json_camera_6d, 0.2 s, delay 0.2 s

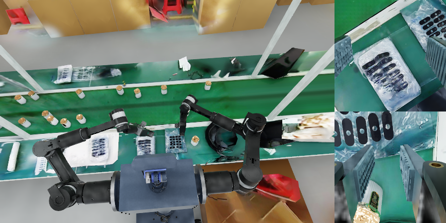R 108 157 1418, 2 50 87, 5 -87 50, 27. L -131 121 1228, 22 12 97, 87 42 -25, 71. Camera 1398, -1 -50 -87
{"right": {"position": [0.108, 0.157, 1.418], "rotation": [-0.999, -0.032, 0.043, 0.050, -0.866, 0.497], "gripper": 0.027}, "left": {"position": [-0.131, 0.121, 1.228], "rotation": [0.437, -0.899, 0.006, 0.871, 0.422, -0.251], "gripper": 0.071}}

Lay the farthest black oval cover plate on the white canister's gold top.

{"right": {"position": [0.087, 0.169, 1.424], "rotation": [-1.000, 0.025, 0.002, -0.021, -0.864, 0.503], "gripper": 0.026}, "left": {"position": [-0.126, 0.120, 1.229], "rotation": [0.437, -0.899, 0.003, 0.870, 0.422, -0.256], "gripper": 0.072}}
